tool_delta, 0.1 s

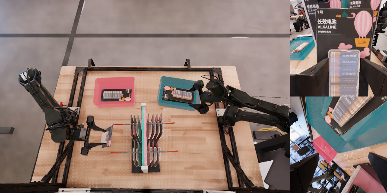R 233 893 409, -72 63 27, 27 62 -73, 79. L -204 823 177, 97 22 -5, -7 8 -99, 50. Camera 1026, -1 91 42, 100 1 0

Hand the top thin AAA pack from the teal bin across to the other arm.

R512499501493507513501 L505513499500505499459
